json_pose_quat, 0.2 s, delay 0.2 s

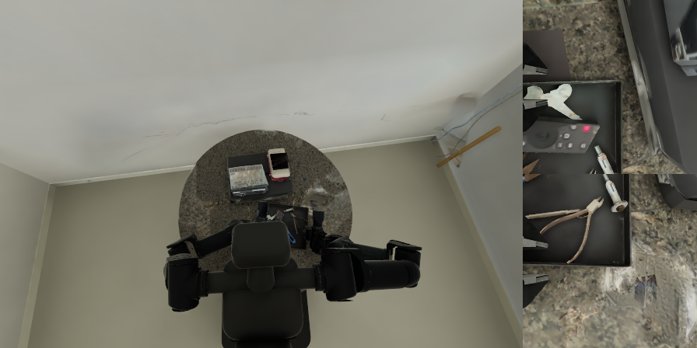R 227 -248 49, 43 3 -90, -13 -99 -10, 25. L 275 -29 48, 39 -18 -91, -22 -97 10, 26. Camera 14 -14 1385, 37 0 -93, -5 -100 -2
{"right": {"position": [0.227, -0.248, 0.049], "rotation": [0.033, -0.973, 0.074, -0.217], "gripper": 0.025}, "left": {"position": [0.275, -0.029, 0.048], "rotation": [0.071, 0.971, -0.097, 0.205], "gripper": 0.026}}

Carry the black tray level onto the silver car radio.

{"right": {"position": [0.223, -0.247, 0.029], "rotation": [0.034, -0.974, 0.075, -0.212], "gripper": 0.000}, "left": {"position": [0.273, -0.027, 0.027], "rotation": [0.069, 0.972, -0.096, 0.205], "gripper": 0.000}}
